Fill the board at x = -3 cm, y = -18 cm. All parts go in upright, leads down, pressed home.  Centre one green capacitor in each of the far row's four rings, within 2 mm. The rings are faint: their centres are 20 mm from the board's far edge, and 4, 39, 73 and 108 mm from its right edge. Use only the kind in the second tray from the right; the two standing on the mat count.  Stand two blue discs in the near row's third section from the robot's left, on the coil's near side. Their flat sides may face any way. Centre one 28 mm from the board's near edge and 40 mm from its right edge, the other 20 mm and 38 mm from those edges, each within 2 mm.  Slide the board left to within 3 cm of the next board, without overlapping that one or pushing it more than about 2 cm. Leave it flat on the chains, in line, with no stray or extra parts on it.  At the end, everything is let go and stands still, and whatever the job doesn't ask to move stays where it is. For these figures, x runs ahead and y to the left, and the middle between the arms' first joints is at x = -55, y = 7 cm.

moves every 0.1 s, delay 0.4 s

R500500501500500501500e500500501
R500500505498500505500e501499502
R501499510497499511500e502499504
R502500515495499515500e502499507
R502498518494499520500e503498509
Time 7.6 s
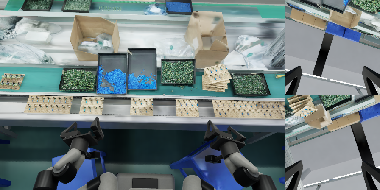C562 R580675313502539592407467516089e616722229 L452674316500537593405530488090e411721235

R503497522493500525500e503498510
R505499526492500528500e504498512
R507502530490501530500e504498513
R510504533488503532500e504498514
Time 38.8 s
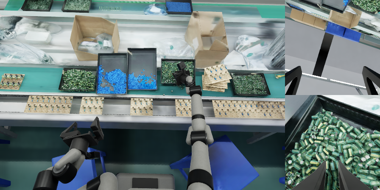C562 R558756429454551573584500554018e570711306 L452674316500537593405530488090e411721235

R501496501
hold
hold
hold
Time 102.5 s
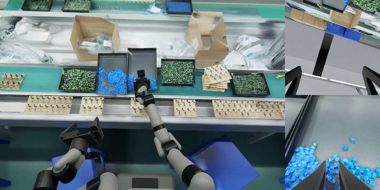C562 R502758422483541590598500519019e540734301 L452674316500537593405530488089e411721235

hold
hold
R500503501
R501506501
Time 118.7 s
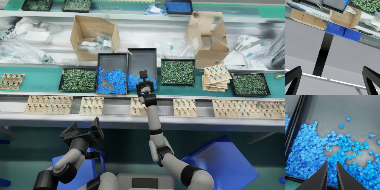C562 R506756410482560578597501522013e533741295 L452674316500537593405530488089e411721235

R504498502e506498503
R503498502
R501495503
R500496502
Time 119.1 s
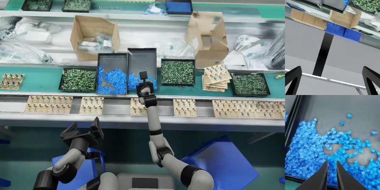C562 R507758410483560578598500521013e533742294 L452674316500537593405530488089e411721235

R500498501
hold
hold
hold
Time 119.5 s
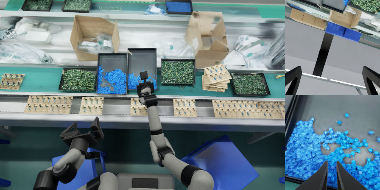C562 R507757410483560578598500521013e534742295 L452674316500537593405530488089e411721235

hold
R501504500499500500507
R501508500499500500507
R501509501
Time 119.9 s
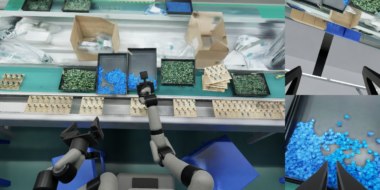C562 R507757410483560578598500522013e534742295 L452674316500537593405530488089e411721235

R501507500
R501508499
R500509499
R500511499
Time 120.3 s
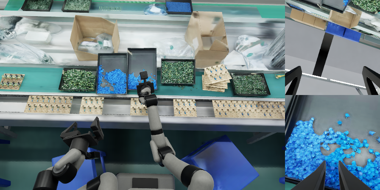C562 R508758410483560578598500522019e534742295 L452674316500537593405530488089e411721235

R500508499
R501505499
R501503499
R501503499
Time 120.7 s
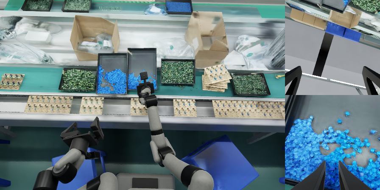C562 R507760411483560578598500522019e535742295 L452674316500537593405530488089e411721235

R501503499
hold
hold
hold
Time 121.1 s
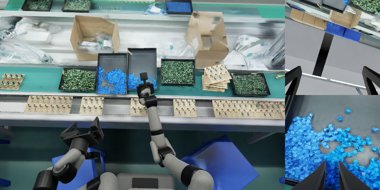C562 R508761410483560578598500522019e535743294 L452674316500537593405530488089e411721235

hold
R500501500500500500495
R500501500500500500495
R500500500500500500493
R500500500500500500494
R500500500500500500495
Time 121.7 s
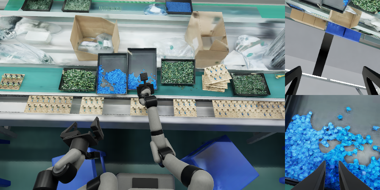C562 R508762410483560578598500522018e535743294 L452674316500537593405530488089e411721235

R500500500500500500495
R500501500500500500495
R500501500500500500495
R500501500500500500495
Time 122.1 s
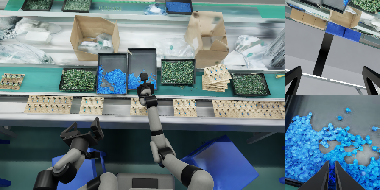C562 R508761410483560578598500522008e535743294 L452674316500537593405530488089e411721235

R500501500500500500495
R500497500500500500506
R500492500
R510481496500496496500
R521471491500491492500
R525472495502488489500
R522481498502486488500
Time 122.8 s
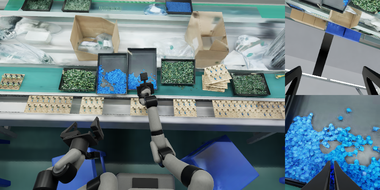C562 R507761410482560578598500522006e537743295 L452674316500537593405530488089e411721235

R520491497501485487500
R523492497501485486500
R523490497501485486500
R523489497501485487500
